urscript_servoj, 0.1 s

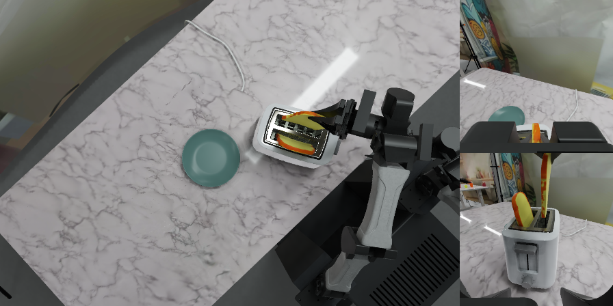R joints -14 29 14 1 -52 -11, 234 -148 143, 77 63 -14, 63 -77 -1, 68. L joints -52 127 145 -71 -74 -48, 405 -47 310, 86 46 -23, 45 -89 -8, 8. Camera 433 193 1320, 5 -3 -100, -70 -72 -1
servoj([-0.2391, 0.5032, 0.2376, 0.0256, -0.9148, -0.1879]) # right
rq_move(21) # right
servoj([-0.9113, 2.2236, 2.5357, -1.2468, -1.2840, -0.8361]) # left
rq_move(227) # left

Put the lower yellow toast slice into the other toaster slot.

servoj([-0.8706, 2.2409, 2.4830, -1.2985, -1.1799, -0.9287]) # left
rq_move(255) # left
